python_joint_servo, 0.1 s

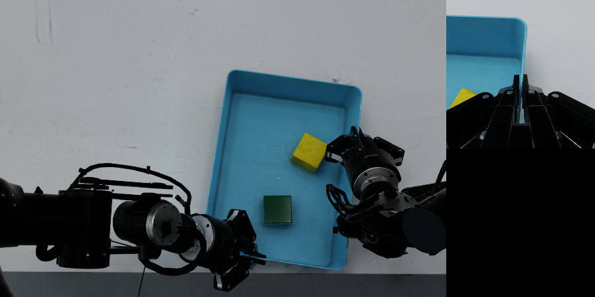R joints 85 -20 -42 101 140 37 42, 417 -192 83, 68 -2 -73, -7 -100 -4, 6. L joints -78 19 21 -101 -62 15 13, 206 -15 83, -14 -60 -79, 97 -23 0, 6. Camera 144 42 1056, 25 0 -97, -1 -100 0
right.servo_j([1.488, -0.351, -0.728, 1.767, 2.450, 0.654, 0.730])
right.gripper.move(0.006)
left.servo_j([-1.366, 0.337, 0.373, -1.762, -1.086, 0.255, 0.218])
left.gripper.move(0.006)

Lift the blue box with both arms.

right.servo_j([1.569, -0.398, -0.719, 1.834, 2.461, 0.610, 0.739])
right.gripper.move(0.000)
left.servo_j([-1.417, 0.376, 0.338, -1.838, -1.138, 0.307, 0.208])
left.gripper.move(0.000)
